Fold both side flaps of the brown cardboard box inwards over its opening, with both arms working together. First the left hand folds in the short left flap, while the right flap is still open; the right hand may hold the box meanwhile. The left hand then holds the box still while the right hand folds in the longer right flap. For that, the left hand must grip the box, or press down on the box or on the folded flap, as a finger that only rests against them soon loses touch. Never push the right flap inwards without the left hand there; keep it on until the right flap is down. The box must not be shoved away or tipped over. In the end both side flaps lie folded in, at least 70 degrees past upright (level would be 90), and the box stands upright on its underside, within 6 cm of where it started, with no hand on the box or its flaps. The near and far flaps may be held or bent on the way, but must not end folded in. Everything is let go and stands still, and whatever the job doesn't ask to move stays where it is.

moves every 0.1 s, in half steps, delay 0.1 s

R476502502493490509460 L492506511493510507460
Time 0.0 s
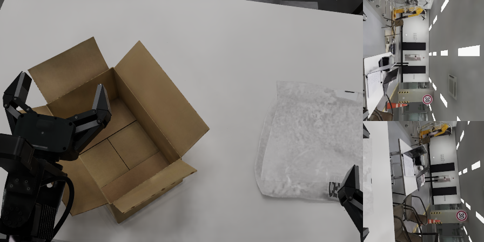C562 R573666319514506599599509486107e554651180 L455643348519481596598498480107e435652210

R450502505489480518460 L481514521486518514460
R422498508484470527461e552496496 L463514534479526521460e381484540
R406498508478462532481e568496508 L460518540475532524460e359472557
R399494511478458532493 L458518543474536530460
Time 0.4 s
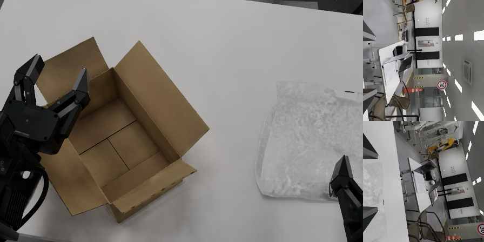C562 R559668320491520598596527503061e559650181 L451648354539499592592506461055e420649217

R399492513479460534500 L458522543474536528460
R403494514479460534500e550500553 L454518545474536528461
R405494516481460533500e556498566 L453520548474534528474
R410506520478460532500 L453518550474534526490
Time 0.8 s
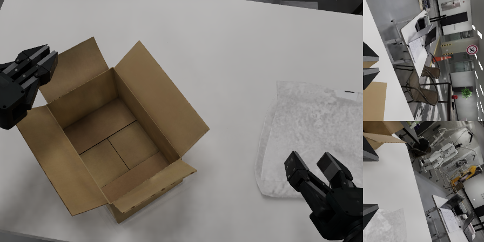C562 R538668322457528586581553523060e567651191 L443654362560527576576512436000e400639234

R406508522477460534500 L458522547472534526500
R412512533479460534500 L456522547472534528500
R415518541479460534500e520482620 L456522547472536528500
R437520540482470527500e524474608 L456524547472534526500
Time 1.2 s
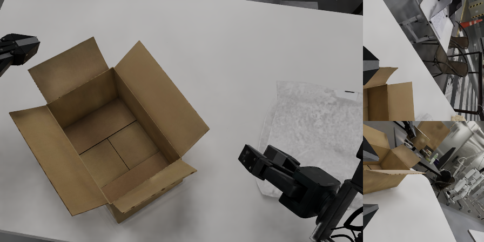C562 R521670326431526567559574532060e570650206 L436659368569550553556510418000e393628252

R459520534486478516500 L457520551474534526500
R480514517493488507500 L468514541479526521500
R493502507 L479506535486518514500
L491502520493510507500
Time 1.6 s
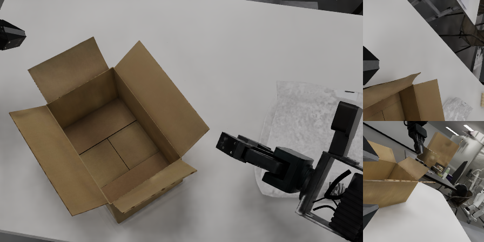C562 R513673331420523555546582533060e573646220 L427664376567570525534501406000e400616274

Re513494504 L498496510
Re513494504
hold
hold
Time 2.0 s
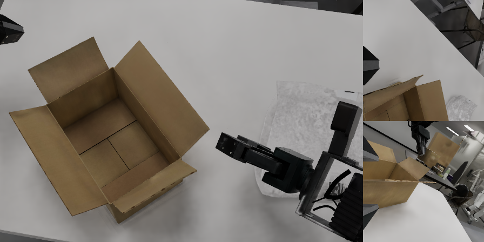C562 R513673331420523555546582533060e574646221 L427664378567571524533501406000e403613279

hold
hold
hold
hold
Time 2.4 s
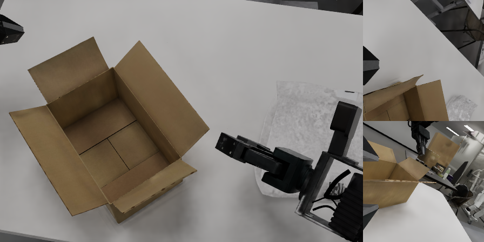C562 R513673331420523555546582533060e574646221 L427664378567571524533501406000e403613279

hold
hold
R477504520 L508514501
R455508539 L515526504
R438506546502500500480 L527540502
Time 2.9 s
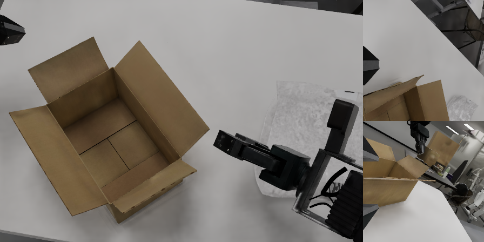C562 R509675334420523555546582533060e572645224 L429667378567571523533501405000e404614279

R440510543502500498480 L533546503
R450510532500498500464e488484542 L530542500
R463506522500498500474e501482534 L526536496
R485508510499500496466 L512518498
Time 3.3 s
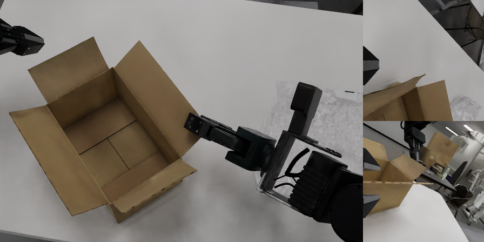C562 R500676341420523556546582533028e567643231 L434673378567571524533501405000e408616281

R492502503500500500478 L503510495
R498500500500500500490
R500506498
R500504498
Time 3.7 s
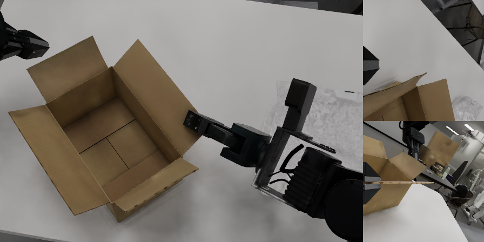C562 R499676342420523556547582534003e567642233 L435675378567571523532501405000e409617280

R500504498
R500504498
R500504498
R500504498
R500504498
R500504498
R500504498
R500504498
R500504498
R500504498
R500504498
R500504498
R500504498
R500504498
R500504498 L512496484
R500504498 L522494468
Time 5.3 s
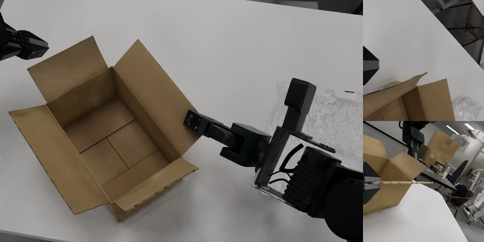C562 R499676342420523556547582534003e567642233 L436675377567571524534500406000e406618278

R500504498 L528488455
R500504498 L531480453
R500504498 L535478450
R502504498 L538484446
